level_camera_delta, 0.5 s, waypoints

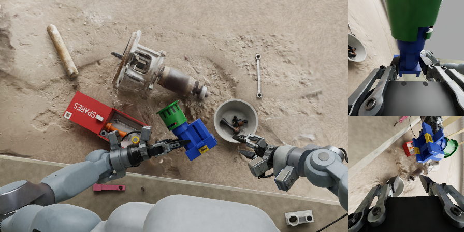R 200 1239 173, -62 72 31, -43 -65 63, 58. L 43 1229 184, 96 -18 23, -11 -95 -30, 44. Camera 1551, 0 98 21, 100 0 0

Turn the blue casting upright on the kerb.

R428377497541456519499 L460387470487515476456
